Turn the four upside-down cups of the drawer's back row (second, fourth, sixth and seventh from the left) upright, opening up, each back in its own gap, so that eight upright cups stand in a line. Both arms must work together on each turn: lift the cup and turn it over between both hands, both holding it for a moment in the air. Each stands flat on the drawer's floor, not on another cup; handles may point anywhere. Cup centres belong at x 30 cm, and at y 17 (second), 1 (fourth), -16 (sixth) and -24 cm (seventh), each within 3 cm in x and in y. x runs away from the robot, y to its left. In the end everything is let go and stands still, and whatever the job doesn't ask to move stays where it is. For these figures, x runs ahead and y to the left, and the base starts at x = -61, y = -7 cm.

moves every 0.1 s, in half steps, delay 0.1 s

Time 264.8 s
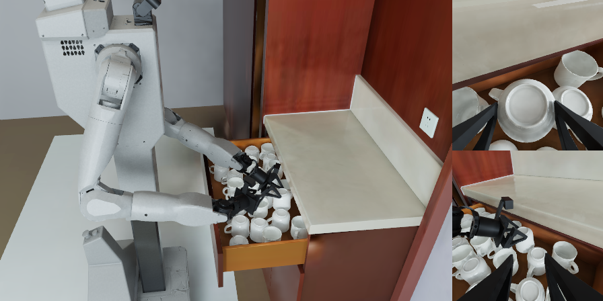C534 R532771574568522570570506429039e388744533 L560802613579554471470494405068e422751679 E500547

L470444503487502492490
L463448492485504494490
L447446488480504496490
L437442491478502498490
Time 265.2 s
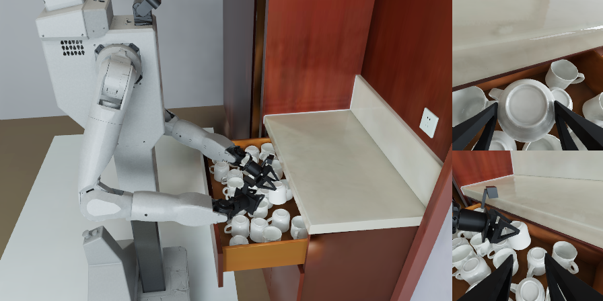C534 R532771574568522570570506429039e388744533 L553791614581548466468486406068e414753684 E500547

L439446491459502506490
L444456494444502516490
L458464499439500521490
L466464496439502521490
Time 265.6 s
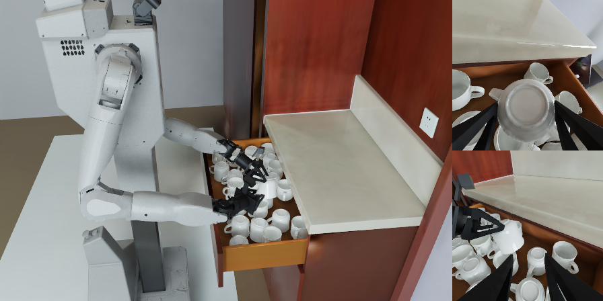C534 R532771574568522570570506429039e388744533 L542784614576542450472452417068e402754685 E500547

R500496504502494496500 L471462493437502521490
R497494506505486492500 L469458490437502523490
R497494510508476485500 L469456492437502523490
R497496510510472481500 L471456493435500523490
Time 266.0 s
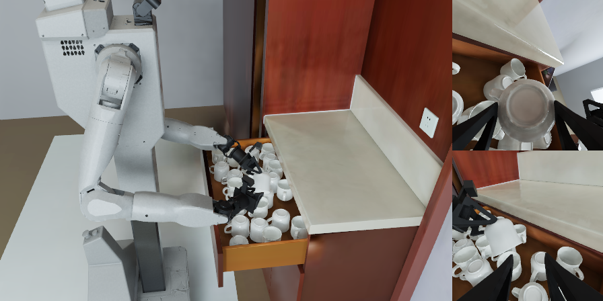C534 R530770577562514577577504437039e391744533 L536778615569529434483417446068e394755680 E500547

R499492510513464475500 L472454495435500523490
R496490516515456472500 L472454495435502521490
R500490514515454472500 L472450497435502521490e476494483
R505486513515454470500 L476452501435500523490e479496494
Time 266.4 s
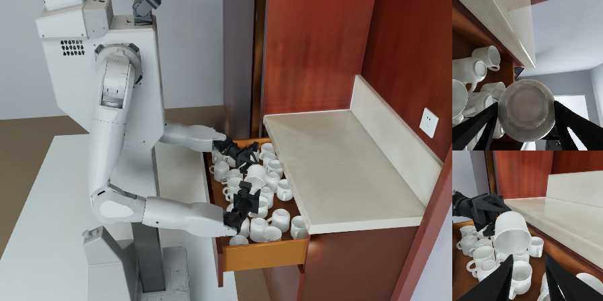C534 R527769581536495593593494464039e403745532 L531770616566508425500401489068e389754673 E500547

R504486515516456468500 L475456509437502521490
R506486517516456468500 L476458515439502523490
R506482537513466475500 L479462510443500522490e477494489
R508478555510476483500e564488499 L478460500448500516490e479496510
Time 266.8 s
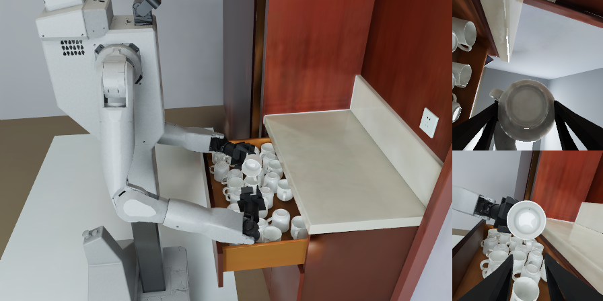C534 R526767586501480598597475493039e420745534 L526763618566485427519408535068e384753670 E500547

R503480561507486491500e534484484 L484470502462502512490
R502488540 L494480517473498509490
R509486505 L495482506486500502490e497500528
R502494498 L497484494492502499490e501500530
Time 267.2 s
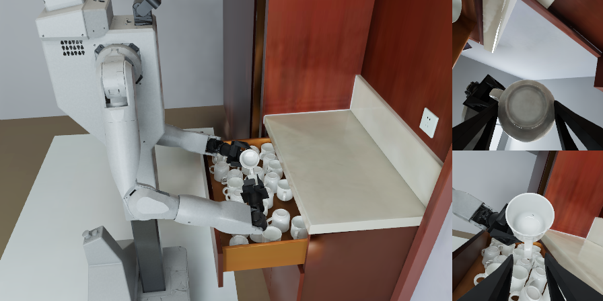C534 R526765595496477597596472497039e425744535 L524761620568479430524416548068e382753672 E500547

L498488496
L507486511
L504482500
L502482496
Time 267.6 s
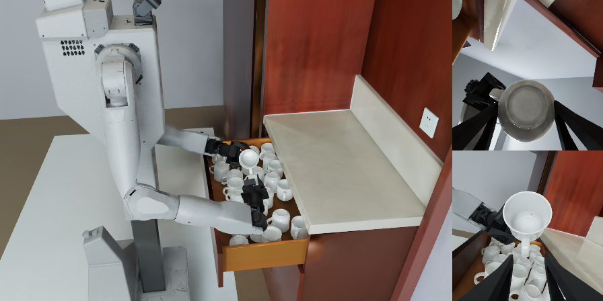C534 R526765595496477597596472498039e425744534 L524761621568479429524416548068e382753674 E500547

L502486498
L502488500
L500492498
L500494498
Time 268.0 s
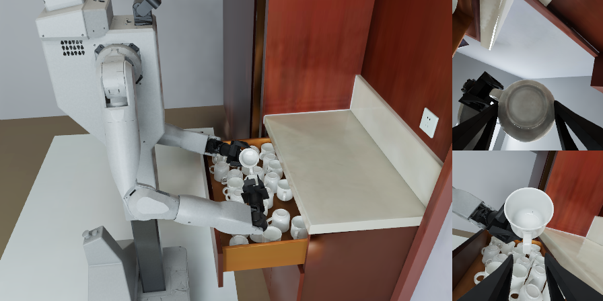C534 R526765595496477597596472498039e425744534 L525760621567478430523416549068e382753674 E500547

hold
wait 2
R497492510500502504500
R496486520501502508500
R491484525501500506492
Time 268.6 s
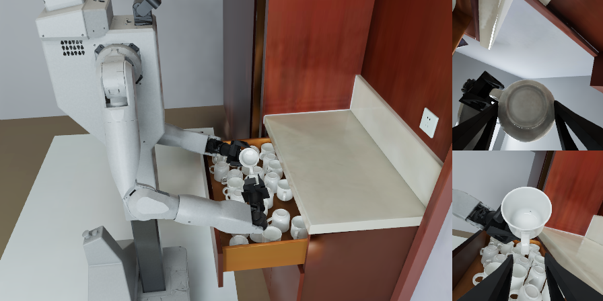C534 R527763596498477597597475496039e425744533 L525760621567478430523416549068e382753674 E500547

R489492523499500506492e495486475
R492492519e497484471
R491494507500498502500
R502490504502502500494
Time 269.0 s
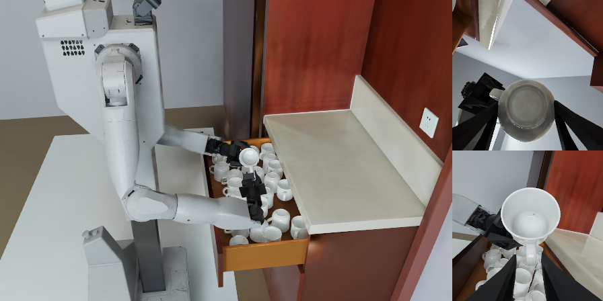C534 R525763600498478598597478497031e424743531 L525760621567478430523416549068e382753674 E500547

R500490514502500500494
R498492518e505492491
R498494514e506490487
R495496509
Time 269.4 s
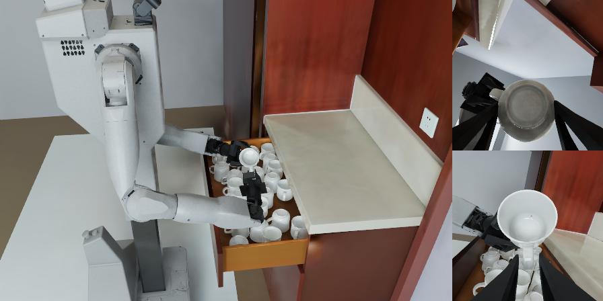C534 R524764603498478598598479497025e424743530 L525760621567478430523416549068e382753674 E500547

R504490498
R504490498
R502492500
R502492502
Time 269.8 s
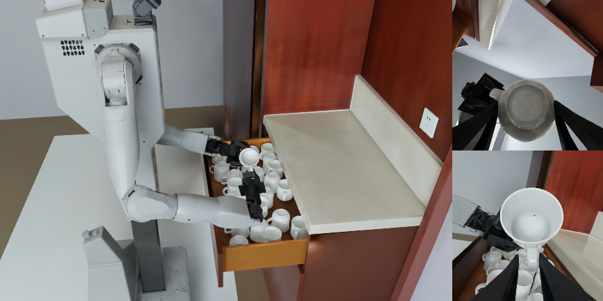C534 R524763603498478598598479497025e424742529 L525760621567478430523416549068e382753674 E500547

R502494502
R502494500
R500496500
hold
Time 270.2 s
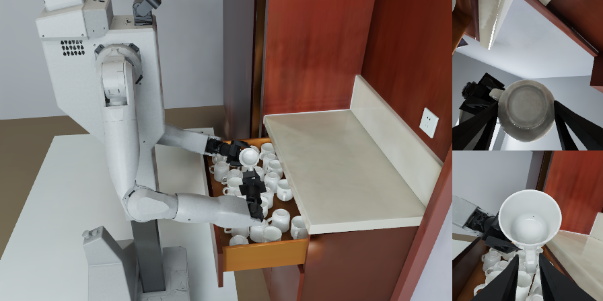C534 R525763603498478597598479497025e424742529 L525760621567478430523416549068e382753674 E500547

hold
hold
R500498500500500500474
R500498502500500500474
R498498500500500500488
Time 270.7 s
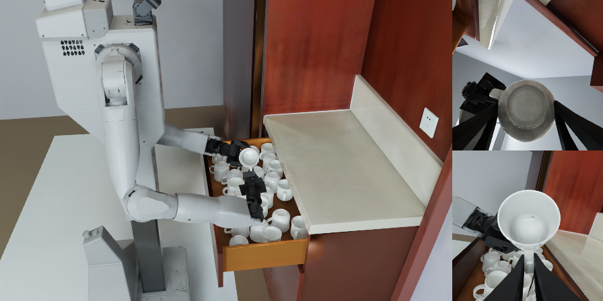C534 R525762602499477597597478496009e424742529 L525760621567478429523416549068e382753674 E500547

R500498500500500502491
R498498500500500502491
R500498500500500502491
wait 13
L500498502500500500515
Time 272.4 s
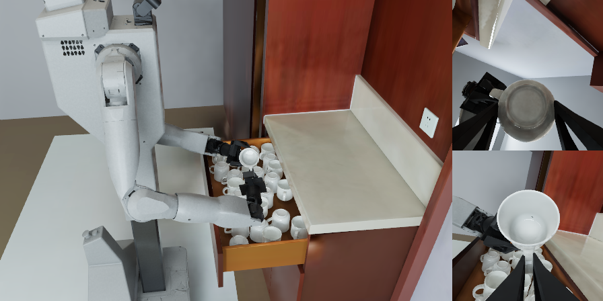C534 R525762602499477597598478496009e424742529 L525760621567477429523416549067e382753674 E500547

R500496500 L500498502500500500515
L500498500500500500513
R500496500 L498504498
R500494500 L498506498
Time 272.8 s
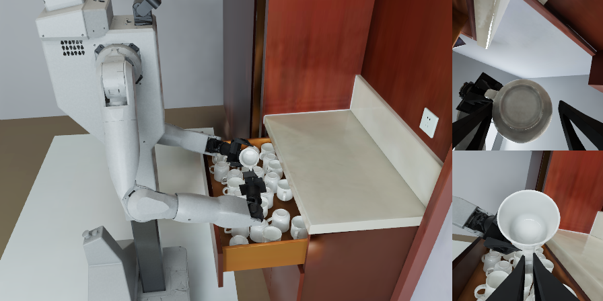C534 R525763603499478597598480497009e424742529 L525758621567476430522416550080e382753674 E500547

R500496500 L498504500
R500496500
R500496500
R500496500
R500496500 L494506513
R500496500 L491512527
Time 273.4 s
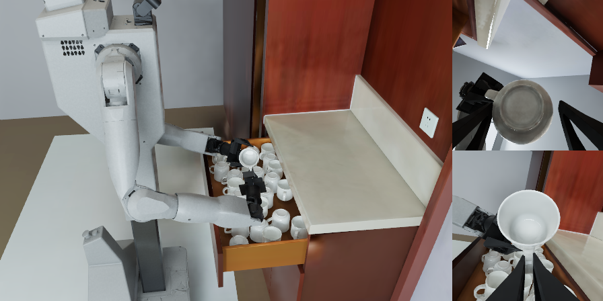C534 R525763603499478597598479497009e424742529 L525758621567476430522416550080e382754676 E500547

R504500502498506504491 L491524543511500495500e499500580
R507504507495512507491 L490536555521500492500e504500609
R511510509490524513491 L498546548544504485500e519498617
R509518511488530519491 L516540540559504477500e534494607
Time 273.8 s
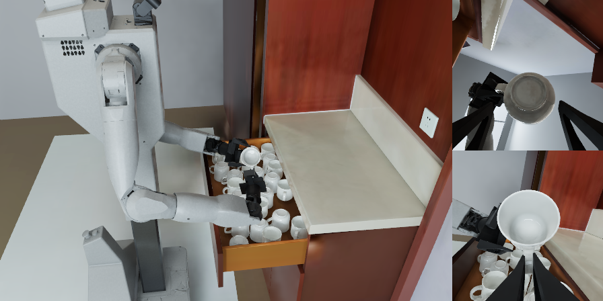C534 R527764604509481598598483488009e420742529 L522765627565483426519409538080e383754687 E500547

R509526513485538524491 L525528531561506475500
R508532517483544528491 L526522523557506474500
R506532515482548530491 L522522519557506474500
R502532514482546530491 L524524523557506474500
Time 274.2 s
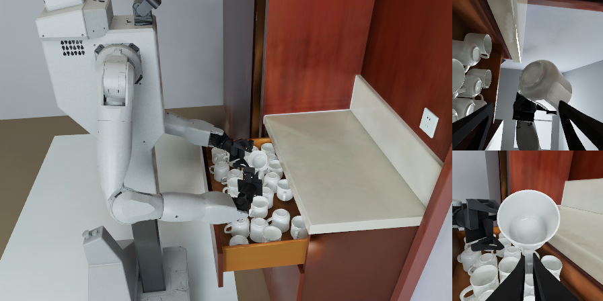C534 R532772606547503588588501453009e407743528 L527774632560508421500401490080e391752704 E500547

R502532516483546528491 L525524527557506474500
R500532516483546528491 L529524531559504475500
R503526512483546528491 L527522531559506477500
R503526510483546528491 L527520529557506476500
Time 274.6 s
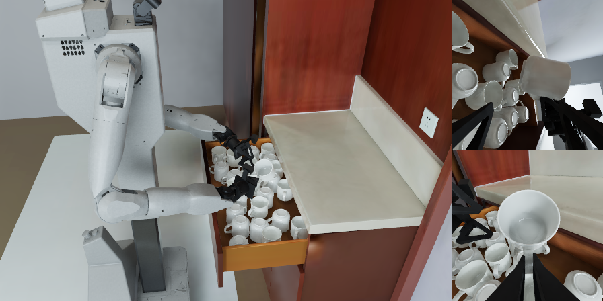C534 R533780607569525568569509428009e396745534 L531780636560528425485412455080e397750713 E500547

R501526510483548526491 L530518534557506474500
R499524510483548526491 L530518536557506474500
R496518514487540523491 L530516536557506474500
R496512514490534519491 L532514538557506474500
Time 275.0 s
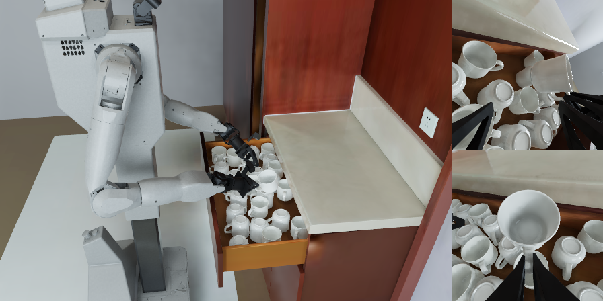C534 R533788607579548538538510408009e389749547 L536786642563547438469442424080e403748721 E500547

R499506508490526513491 L528510533551506478500
R499502506493520509491 L527506531545504479500e524488515
R501496508498508504491 L521502525532502484500e515492508
R504490502 L515504514521502490500
